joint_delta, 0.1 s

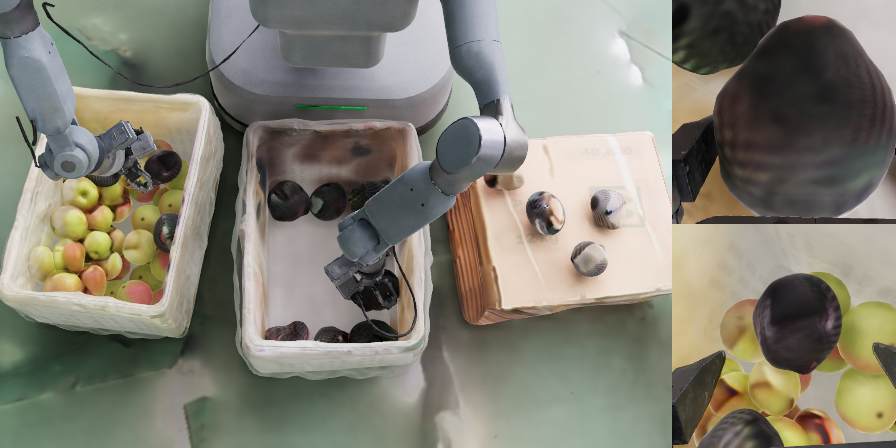R joints 53 17 -140 99 10 23 -46, 187 -387 218, -32 29 -90, 86 50 -14, 96. L joints -21 -82 116 -79 -116 36 -22, 429 113 97, 10 16 -98, -81 -56 -17, 90. Camera 933 -4 1924, -34 1 -94, -2 100 2

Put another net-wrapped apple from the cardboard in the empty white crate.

R488506506501491500512499 L505498501506503498503459
